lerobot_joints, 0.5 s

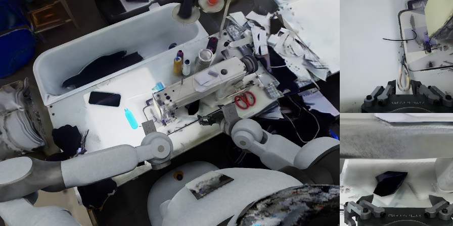R joints -101 59 16 128 46 -41 39, 320 -223 91, 61 -1 -80, -2 -100 -1, 102. L joints 1 -56 81 -121 -132 -5 -74, 296 48 90, 25 -3 -97, -13 -99 0, 29. Camera 126 62 1015, 27 -13 -95, -45 -89 0
{"right_j1.pos": -100.7, "right_j2.pos": 59.0, "right_j3.pos": 15.7, "right_j4.pos": 128.4, "right_j5.pos": 45.8, "right_j6.pos": -41.4, "right_j7.pos": 39.0, "right_grip.pos": 100, "left_j1.pos": 1.4, "left_j2.pos": -55.6, "left_j3.pos": 80.7, "left_j4.pos": -120.6, "left_j5.pos": -131.5, "left_j6.pos": -4.6, "left_j7.pos": -73.6, "left_grip.pos": 28}

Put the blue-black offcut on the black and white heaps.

{"right_j1.pos": -89.6, "right_j2.pos": 59.9, "right_j3.pos": 6.4, "right_j4.pos": 121.2, "right_j5.pos": 53.5, "right_j6.pos": -39.9, "right_j7.pos": 49.0, "right_grip.pos": 100, "left_j1.pos": -1.2, "left_j2.pos": -56.5, "left_j3.pos": 83.4, "left_j4.pos": -120.4, "left_j5.pos": -132.8, "left_j6.pos": -6.8, "left_j7.pos": -72.4, "left_grip.pos": 0}
